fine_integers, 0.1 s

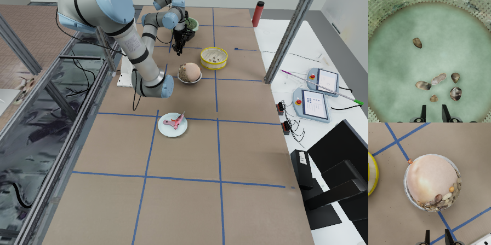R 322 8 211, 0 0 -100, -51 -86 0, 27. L 256 583 41, 0 0 -100, 26 -97 0, 28. Camera 422 -1139 995, -3 58 -82, 100 6 0
32196,828,21117,30277,-8293,-34,2703,25594,58313,4138,31121,4071,34,2758

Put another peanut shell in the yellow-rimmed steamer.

32191,828,21116,30277,-8299,-36,2762,26113,58339,3544,31335,1777,32,2803
